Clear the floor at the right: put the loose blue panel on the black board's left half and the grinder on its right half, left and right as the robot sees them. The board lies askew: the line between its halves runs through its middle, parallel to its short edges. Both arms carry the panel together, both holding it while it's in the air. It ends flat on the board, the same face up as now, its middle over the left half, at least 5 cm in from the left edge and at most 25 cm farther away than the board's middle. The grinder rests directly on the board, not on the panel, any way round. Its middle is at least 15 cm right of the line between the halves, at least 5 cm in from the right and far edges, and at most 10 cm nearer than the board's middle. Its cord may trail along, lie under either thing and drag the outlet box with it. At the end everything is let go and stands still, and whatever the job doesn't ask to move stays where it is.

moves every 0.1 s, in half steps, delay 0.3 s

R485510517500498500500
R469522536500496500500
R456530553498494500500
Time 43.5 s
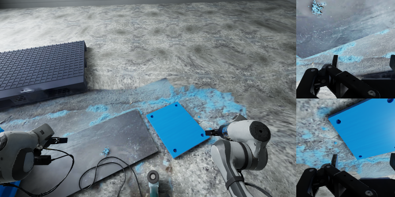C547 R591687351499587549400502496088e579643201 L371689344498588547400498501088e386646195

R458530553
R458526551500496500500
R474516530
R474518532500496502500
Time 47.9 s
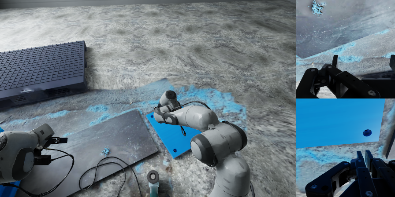C547 R517741437485591538407501463002e565636312 L371689344498588547400498501088e386646195

R469524534498494498500
R458542549
R475530536
R480526529500496500500
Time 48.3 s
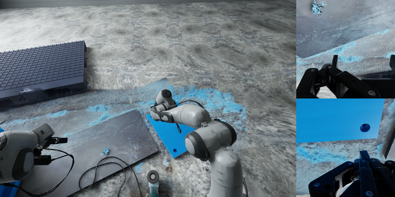C547 R510747445484592537409501459000e562644320 L371689344498588547400498501088e386646195

R476530528498494500500
R467546538
R476538532500496500500
R487522517
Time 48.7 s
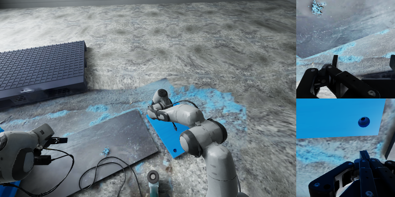C547 R505754451483592536410500457000e559654326 L371689344498588547400498501088e386646195

R493518510
R491526509498498500500
R491526509
R495516508
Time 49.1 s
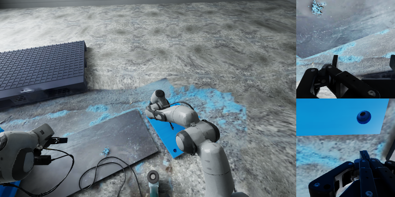C547 R502761456482592535411500455000e557663331 L371689344498588547400498501088e386646195

R496510506500498500500
R494512506
R494514506
R496514506
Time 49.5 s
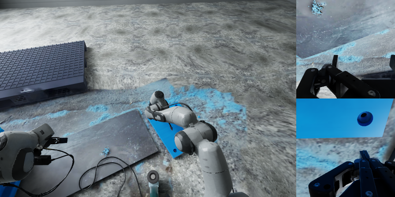C547 R501765457482592534411500454000e556667333 L371689344498588547400498501088e386646195

R496506504500498500500
R498502504
hold
hold
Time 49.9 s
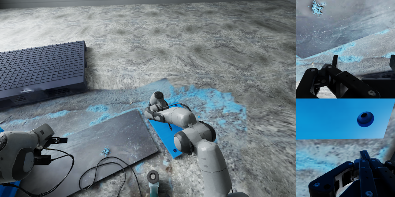C547 R500768458482592534411500454000e555669334 L371689344498588547400498501088e386646195

hold
hold
hold
hold
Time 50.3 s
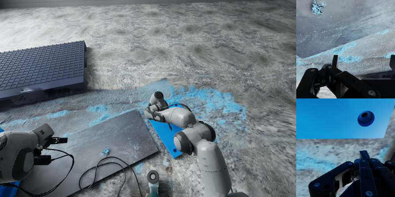C547 R500768458482592534412500453000e555672334 L371689344498588547400498501088e386646195

hold
R489516511498500498500
R480532521494500496500
R482554521494500496500
R493560514
R502546506
R500530502
R502510494
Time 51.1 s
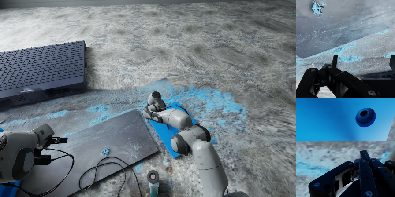C547 R497779461483594530412500453000e553681337 L371689344498588547400498501088e386646195

R505502488
R509500485500498498500
R509500481
R514504471496498498500
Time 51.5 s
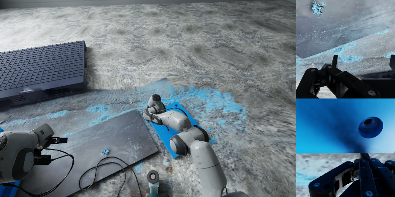C547 R497782460483594531412500453000e553683337 L371689344498588547400498501088e386646195

R519506463494496498500
R523508454492494495500
R524508452492494495500
R524510442492494495500
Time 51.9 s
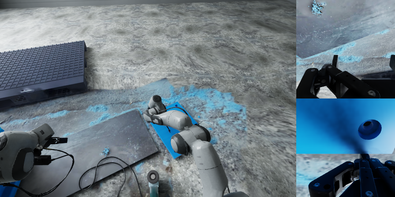C547 R498781456483594530413500451000e554678336 L371689344498588547400498501088e386646195

R527508436492492495500
R531508428492490493500
R500500500500500500500
R500500500500500500500
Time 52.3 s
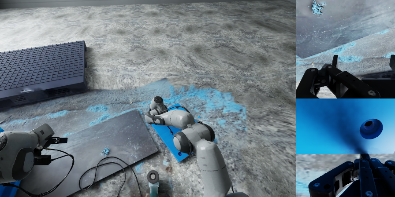C547 R502781448484595526415500447000e556671334 L371689344498588547400498501088e386646195

R493504520
R500508496
R500494498
R502496498
